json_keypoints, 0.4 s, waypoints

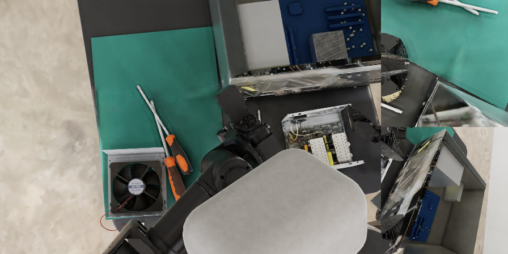R 260 -335 252, 77 22 -60, 26 -96 -2, 92. L 306 -87 19, 36 10 -93, 26 -97 0, 17. Camera 151 62 1157, 16 -5 -99, -32 -95 0
{"right": {"points": [167.8, -362.0, 323.5, 245.6, -281.3, 252.9, 275.2, -389.7, 251.0]}, "left": {"points": [262.9, -98.9, 130.1, 311.3, -105.5, 18.9, 301.6, -69.5, 18.8]}}

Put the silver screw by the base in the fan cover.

{"left": {"points": [263.5, -97.3, 124.0, 311.9, -103.4, 12.8, 302.3, -67.8, 12.8]}}
